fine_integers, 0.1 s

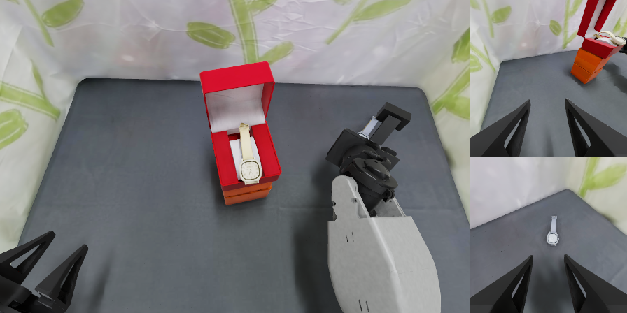R 600 -293 86, 62 -44 -65, -58 -81 0, 54. L 412 233 169, 85 -35 -40, -38 -93 0, 57. Base. Camera 389 -18 552, 38 -2 -92, -3 -100 1
60036,-29256,8610,25150,-8085,11593,5367,41234,23346,16886,24184,-4740,15812,5722,0,0,0

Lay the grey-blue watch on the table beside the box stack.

60652,-29953,6997,25016,-8390,11339,5412,41229,23342,16868,24198,-4713,15807,5788,-1,-3,6
